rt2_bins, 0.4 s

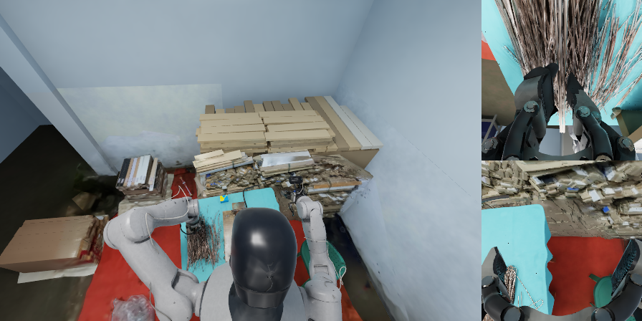R 557 -251 184, 81 12 -57, 13 -99 -2, 121. L 341 296 79, 1 0 -100, 27 -96 0, 8. Camera -71 46 1128, 67 1 -74, 4 -100 2

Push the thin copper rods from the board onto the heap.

0 128 128 128 128 128 128 0 128 128 109 128 128 128 255
